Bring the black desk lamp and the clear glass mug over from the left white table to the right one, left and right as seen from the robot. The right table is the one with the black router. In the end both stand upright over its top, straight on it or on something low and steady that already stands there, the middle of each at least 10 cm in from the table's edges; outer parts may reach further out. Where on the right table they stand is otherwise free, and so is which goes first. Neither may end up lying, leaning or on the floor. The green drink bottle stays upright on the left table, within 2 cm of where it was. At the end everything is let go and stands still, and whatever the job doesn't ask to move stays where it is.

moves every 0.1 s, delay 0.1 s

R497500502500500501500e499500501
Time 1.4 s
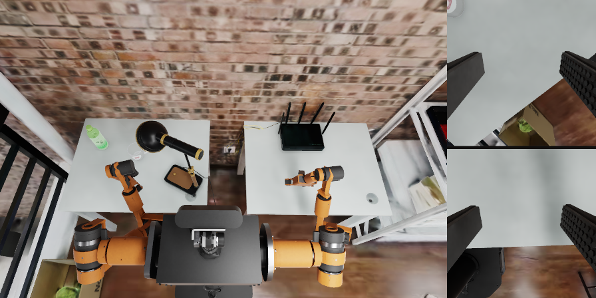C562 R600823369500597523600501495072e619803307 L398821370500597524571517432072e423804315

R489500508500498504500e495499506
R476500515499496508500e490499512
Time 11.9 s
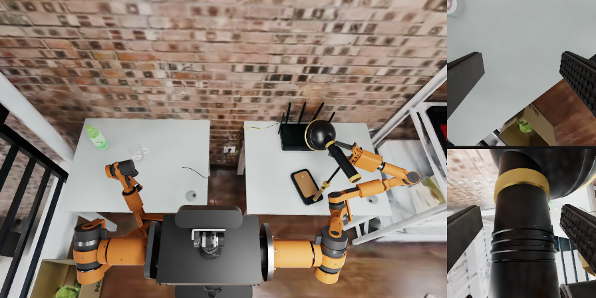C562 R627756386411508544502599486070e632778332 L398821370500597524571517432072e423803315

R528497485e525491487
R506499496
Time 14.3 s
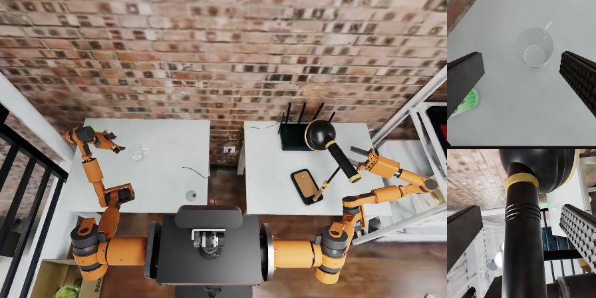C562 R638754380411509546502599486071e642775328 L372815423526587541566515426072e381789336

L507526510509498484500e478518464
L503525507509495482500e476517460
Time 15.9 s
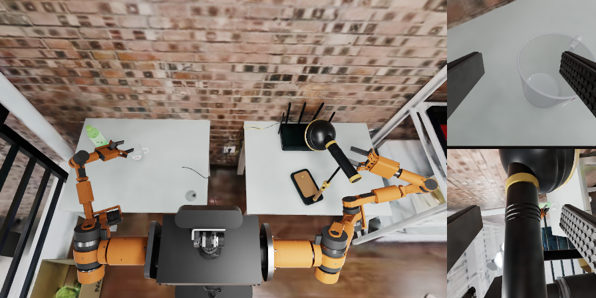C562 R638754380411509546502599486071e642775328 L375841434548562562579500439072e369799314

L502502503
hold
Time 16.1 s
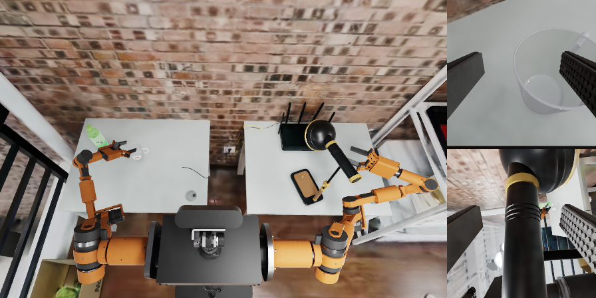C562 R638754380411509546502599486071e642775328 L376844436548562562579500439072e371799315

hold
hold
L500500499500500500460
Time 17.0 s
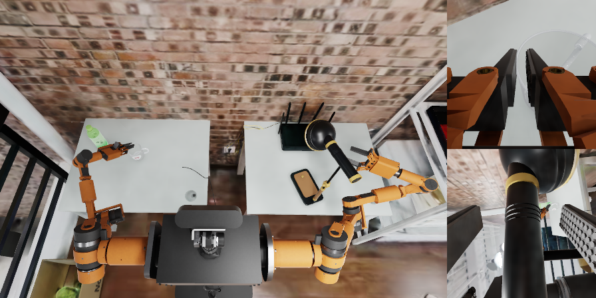C562 R638754380411509546502599486071e642775328 L376843436548562562579500438009e371799316

L500500500500500500493
L500494500
L500488500
L500486500
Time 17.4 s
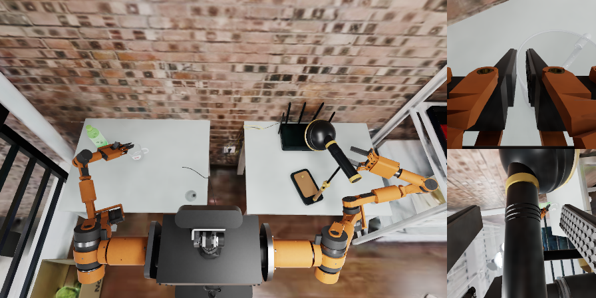C562 R638754380411509546502599486071e642775328 L376842436548562562579500438009e371799316

L500486500
L500485501
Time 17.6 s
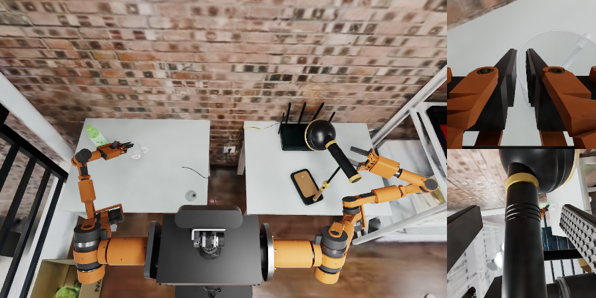C562 R638754380411509546502599486071e642775328 L376839435548562562579500438009e370799316

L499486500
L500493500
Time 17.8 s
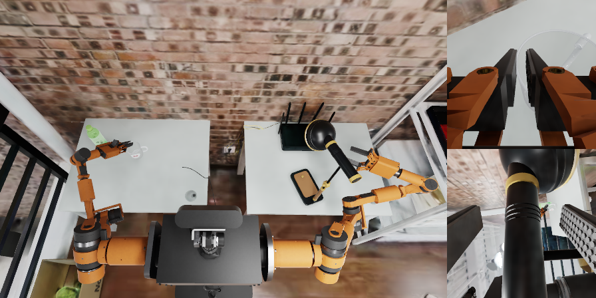C562 R638754380411509546502599486071e642775328 L376836436548562562579500439004e370798316

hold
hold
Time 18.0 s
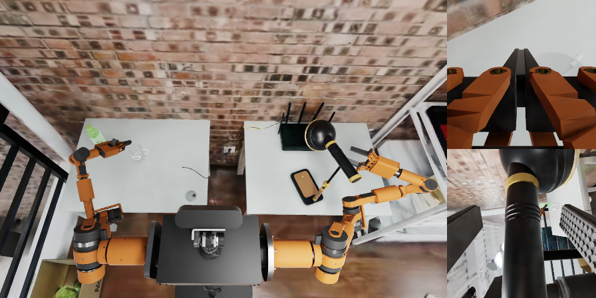C562 R638754380411509546502599486071e642775328 L376835436548562562579501439000e369798316

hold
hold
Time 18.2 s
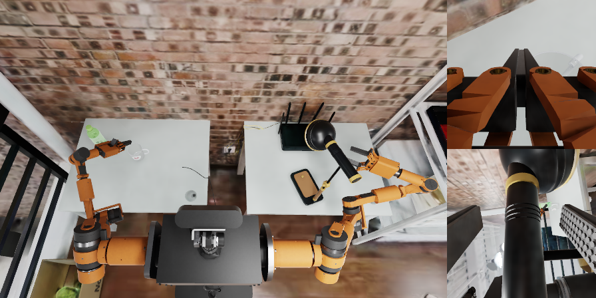C562 R638754380411509546502599486071e642775328 L376835436548562562579501439000e369798316

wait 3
L500500500500500500540
L500500500500500500540
L500500500500500500540
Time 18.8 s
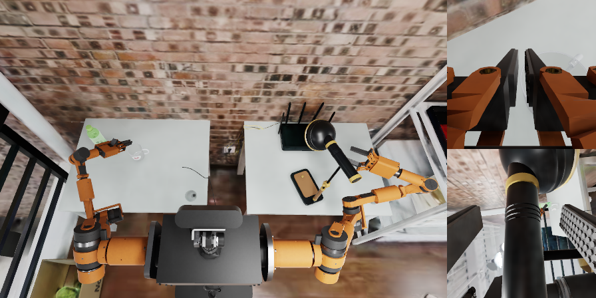C562 R638754380411509546502599486071e642775328 L376835436548562562579501439016e369798316

L500500500500500500540
L500500500500500500534
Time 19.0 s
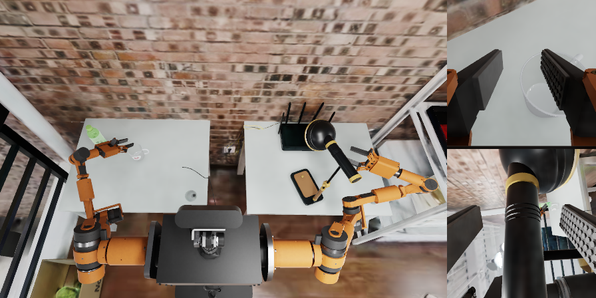C562 R638754380411509546502599486071e642775328 L376835436548562562579501439045e369798316

L500500500500500500522
L500500500500500500509
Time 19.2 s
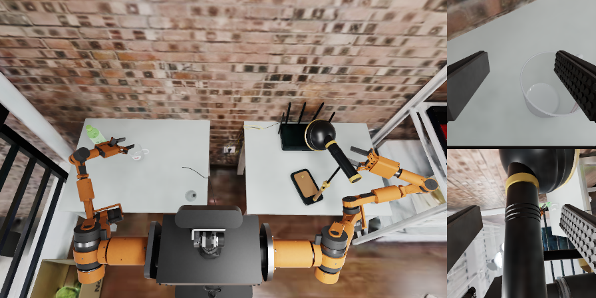C562 R638754380411509546502599486071e642775328 L376835436548562562579501439067e369798316

hold
hold
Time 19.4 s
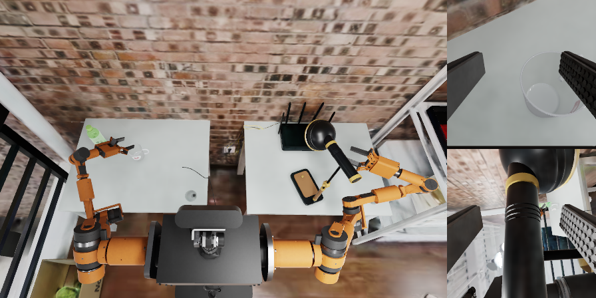C562 R638754380411509546502599486071e642775328 L376835436548562562579501439071e369798316

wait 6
L500510500e501501499
L502528500e505504497
L502530499e505504496
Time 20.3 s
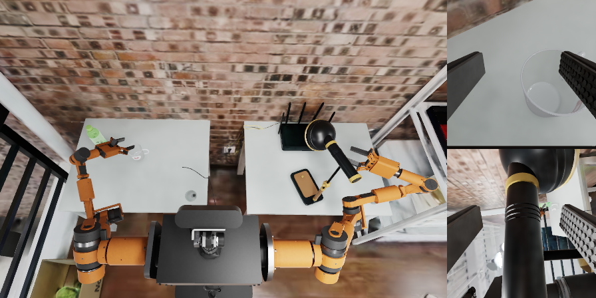C562 R638754380411509546502599486071e642775328 L376838436548562562579501439071e370798316

L502515499e503502498
L500503500
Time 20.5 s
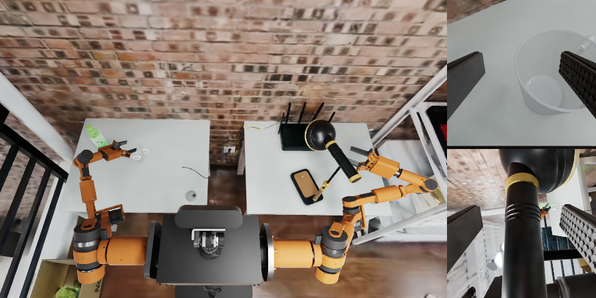C562 R638754380411509546502599486071e642775328 L376844435548562562579500439071e371799315

hold
hold
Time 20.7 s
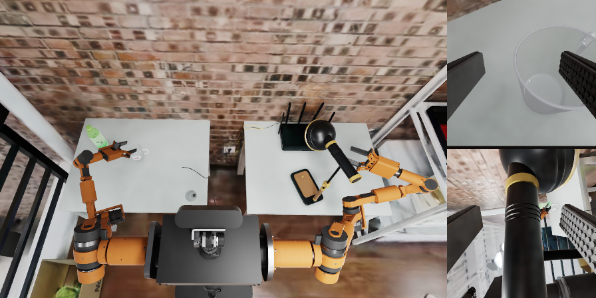C562 R638754380411509546502599486071e642775328 L376845435548562562579500439071e371799315

hold
L500500500500500500460
L500500500500500500460
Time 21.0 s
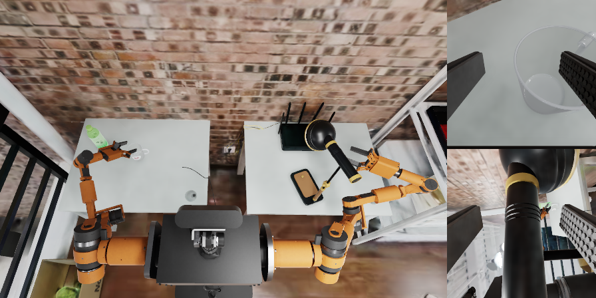C562 R638754380411509546502599486071e642775328 L376845435548562562579500439067e371799315

L500500500500500500460
L500500500500500500460
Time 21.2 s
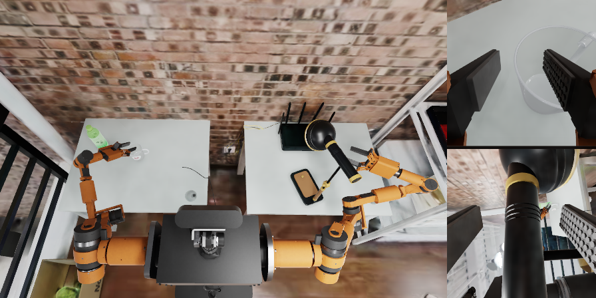C562 R638754380411509546502599486071e642775328 L376845435548562562579500439034e371799315

L500500500500500500476
L500500500500500500491
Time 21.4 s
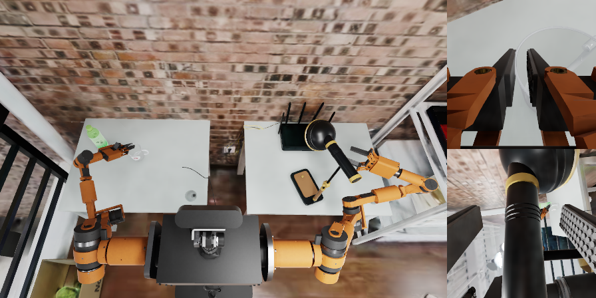C562 R638754380411509546502599486071e642775328 L376845435548562562579500439010e371799315

L500500500500500500491
L500500500500500500491
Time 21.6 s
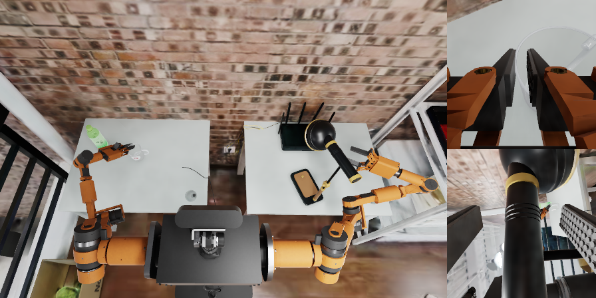C562 R638754380411509546502599486071e642775328 L376845435548562562579500438010e371799315

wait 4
L500494500
L500488500
L501486500
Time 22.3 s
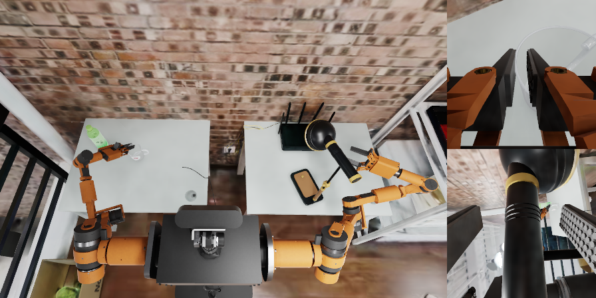C562 R638754380411509546502599486071e642775328 L376843435548562562579500438010e371799315

L500486500
L500486500
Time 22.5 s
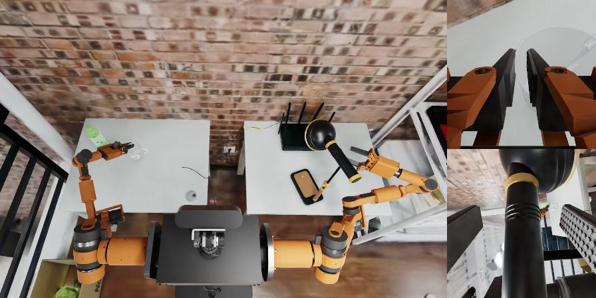C562 R638754380411509546502599486071e642775328 L377840435548562562579500439010e371799315

L500487501
L500493501
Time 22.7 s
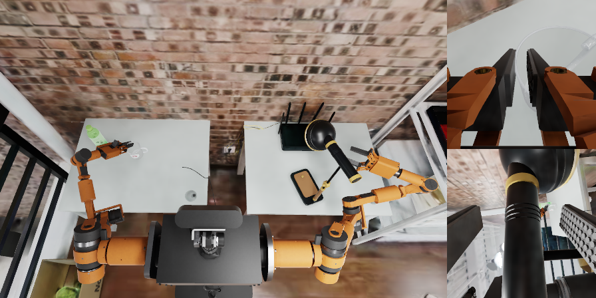C562 R638754380411509546502599486071e642775328 L376837435548562562579500438010e370799316

L500498500
hold
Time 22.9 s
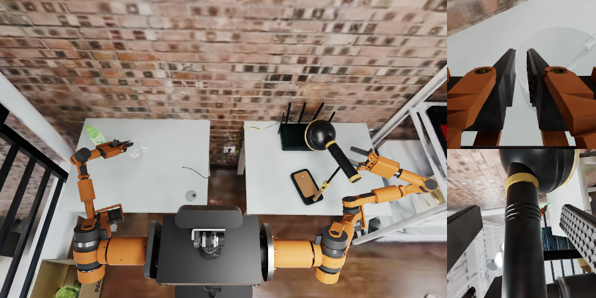C562 R638754380411509546502599486071e642775328 L376836435548562562579500438010e370799316

hold
L503499501e501500501
L509500504e502500502
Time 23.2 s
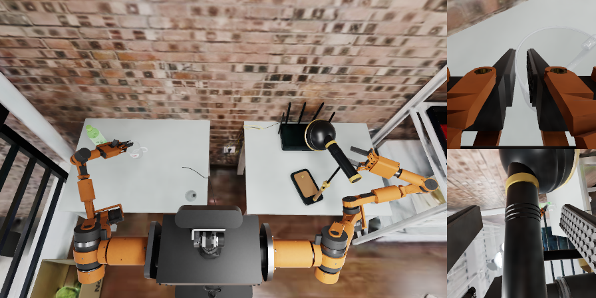C562 R638754380411509546502599486071e642775328 L376836435548562562579500438010e370799316

L518500508499501500491e504499505
L528500512498501499491e507498509
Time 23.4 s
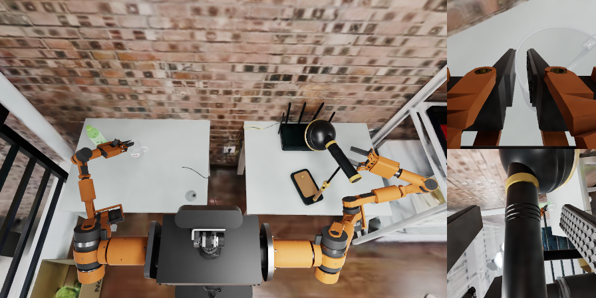C562 R638754380411509546502599486071e642775328 L379836436548563561579500438010e371799316

L538498516498501499491e509497511
L546498518498501500491e511497513
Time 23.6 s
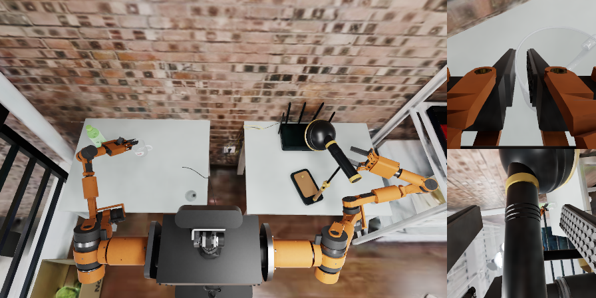C562 R638754380411509546502599486071e642775328 L385836439549564560578499438010e372798318

L555497520498502500491e514496515
L562496519498502500491e516494517
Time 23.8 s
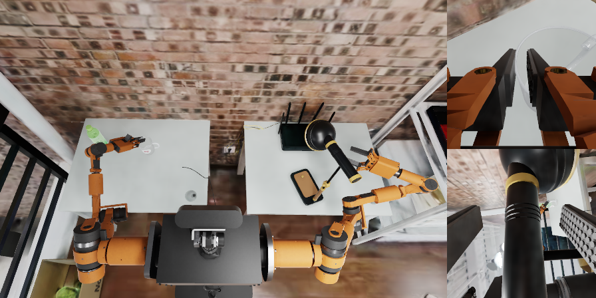C562 R638754380411509546502599486071e642775328 L396836443549565558578497437011e375797321

L570494519498502500491e518493519
L577494518499503500491e520492520
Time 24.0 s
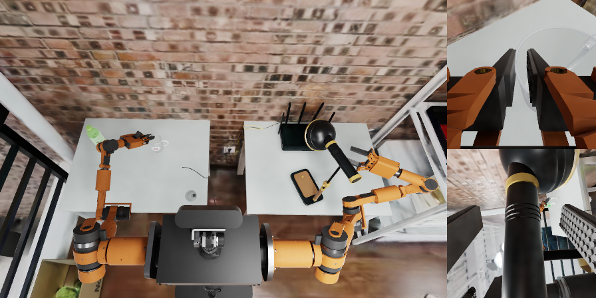C562 R638754380411509546502599486071e642775328 L410835447550566557577496437011e378796325

L582492515499503500491e522491520
L590490511500504500491e525489521
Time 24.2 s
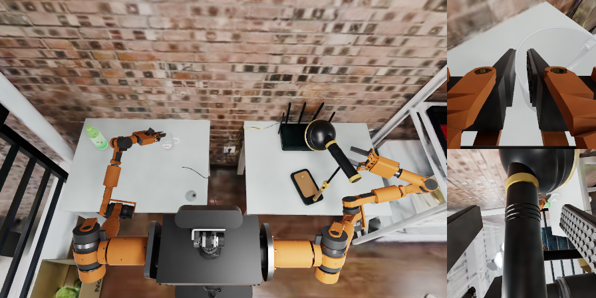C562 R638754380411509546502599486071e642775328 L427834451551566555576495435011e383794329

L592489506501504500491e526489520
L595490501501504500491e527487520
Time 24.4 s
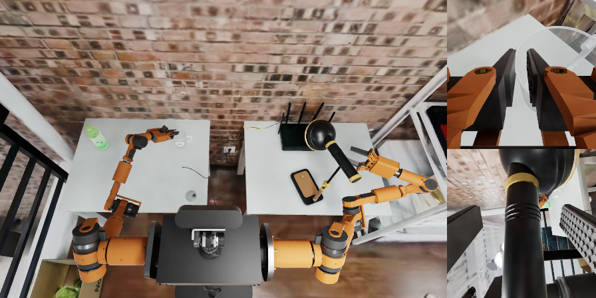C562 R638754380411509546502599486071e642775328 L446832452552566554575495434011e388792333

L596488496501505499491e529486520
L598489488502506500491e530485519
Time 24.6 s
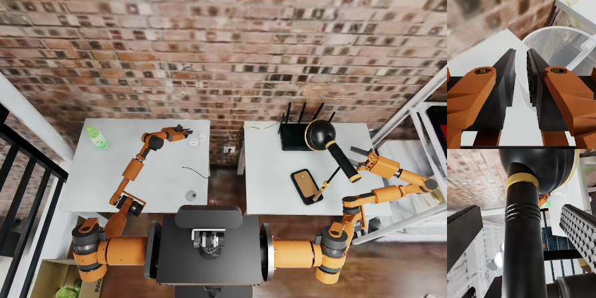C562 R638754380411509546502599486071e642775328 L466830452554566552573495432011e394789338

L599488483503506500491e531484518
L597490476503507499491e532483516
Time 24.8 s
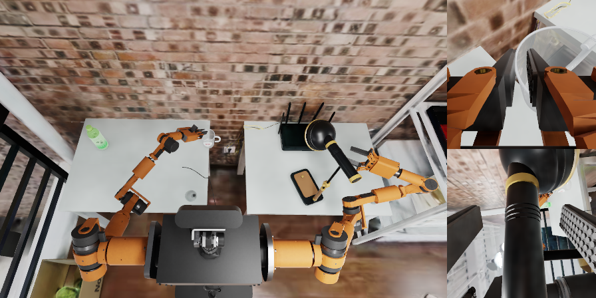C562 R638754380411509546502599486071e642775328 L488828449556565551570495429011e401786342

L592492470503507499491e532483514
L589493465503508499491e533483512
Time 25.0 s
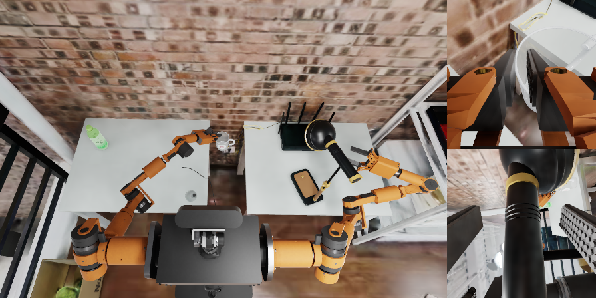C562 R638754380411509546502599486071e642775328 L508826444559563550567496426011e407782345

L582498459503509500491e532483510
L578499456503508499491e532483508
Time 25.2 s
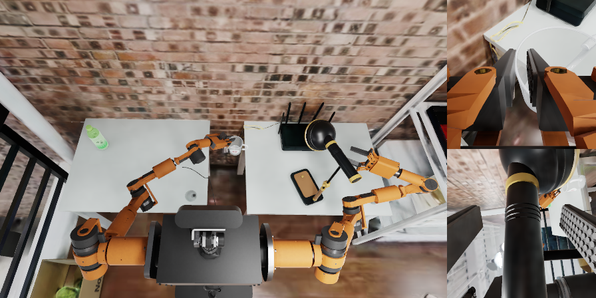C562 R638754380411509546502599486071e642775328 L526825436563562547562497422010e414779347

L571503453503508499491e531483506
L561507453502509500491e529484505
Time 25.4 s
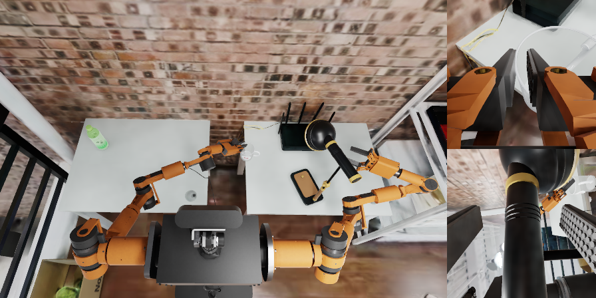C562 R638754380411509546502599486071e642775328 L542826426566561545558497419010e421775349

L554508453502509501491e529484503
L545511455502508501491e526486502
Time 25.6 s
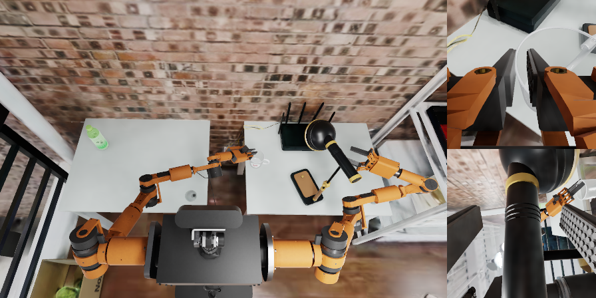C562 R638754380411509546502599486071e642775328 L555828416568560541553499415010e427772349

L538514458501508501491e523487500
L532513460501508501491e522488500
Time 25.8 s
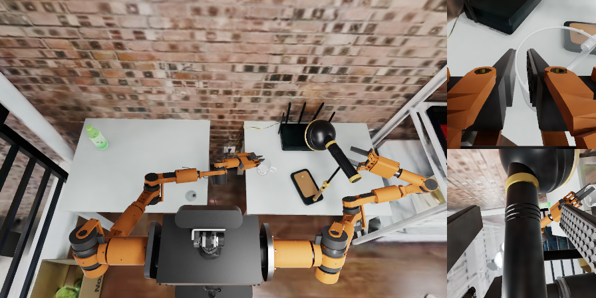C562 R638754380411509546502599486071e642775328 L564830406570560538547500412010e433769350

L525514465501506501491e519490499
L520513470500506502491e517491498
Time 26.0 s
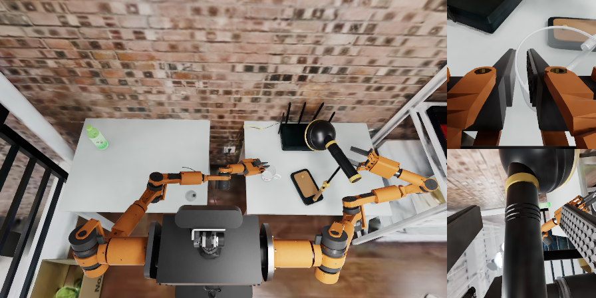C562 R638754380411509546502599486071e642775328 L570833398572561534543500410010e437766349

L515511474500505502491e514492498
L510510480500503501491e510494499
